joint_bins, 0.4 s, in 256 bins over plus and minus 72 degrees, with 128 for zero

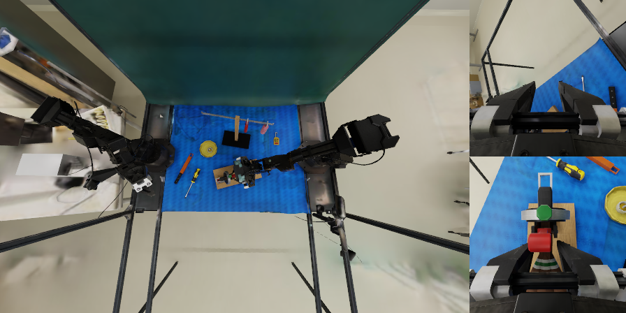R joints 14 10 29 12 8 -14, -119 3 102, -18 66 -73, 96 27 0, 32. L joints -24 -53 49 139 -63 -64, -193 330 277, -74 -22 -64, 38 65 -66, 31. Camera -158 7 802, 20 0 -98, 1 -100 0

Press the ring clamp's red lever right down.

128 119 133 123 132 133 136 128 128 128 128 128 128 129
